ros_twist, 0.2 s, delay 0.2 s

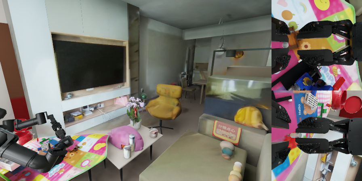R 518 -40 191, 47 79 -40, 88 -39 27, 28. L 532 -1 201, 4 -49 -87, -87 41 -27, 13. Camera -243 -1218 1021, 89 39 -24, 41 -91 0

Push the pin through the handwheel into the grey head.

right_twist: {linear: {x: 0.019, y: 0.030, z: -0.016}, angular: {x: 0.00, y: 0.00, z: 0.00}}
right_gripper: {position: 0.027}
left_twist: {linear: {x: 0.000, y: 0.000, z: 0.000}, angular: {x: 0.00, y: 0.00, z: 0.00}}
left_gripper: {position: 0.000}
